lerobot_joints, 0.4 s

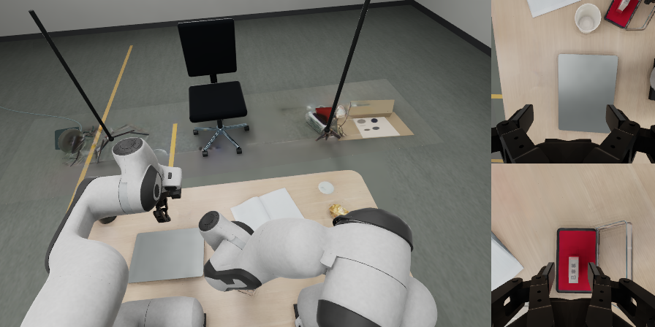R joints 1 -10 56 -156 6 135 120, 200 19 107, -9 -25 -97, -91 40 -2, 41. L joints 0 -42 1 -152 -1 114 45, 339 250 330, 5 -2 -100, -100 -2 -5, 85. Camera -103 5 1082, 63 -3 -78, -8 -100 -2
{"right_j1.pos": 1.1, "right_j2.pos": -9.5, "right_j3.pos": 56.0, "right_j4.pos": -155.8, "right_j5.pos": 6.4, "right_j6.pos": 135.5, "right_j7.pos": 119.7, "right_grip.pos": 48, "left_j1.pos": 0.5, "left_j2.pos": -41.6, "left_j3.pos": 0.6, "left_j4.pos": -152.4, "left_j5.pos": -1.1, "left_j6.pos": 113.5, "left_j7.pos": 45.2, "left_grip.pos": 100}

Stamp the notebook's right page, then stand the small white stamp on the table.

{"right_j1.pos": 1.0, "right_j2.pos": -8.2, "right_j3.pos": 56.1, "right_j4.pos": -155.6, "right_j5.pos": 6.4, "right_j6.pos": 136.1, "right_j7.pos": 120.0, "right_grip.pos": 48, "left_j1.pos": 0.5, "left_j2.pos": -41.6, "left_j3.pos": 0.6, "left_j4.pos": -152.4, "left_j5.pos": -1.1, "left_j6.pos": 113.5, "left_j7.pos": 45.2, "left_grip.pos": 100}
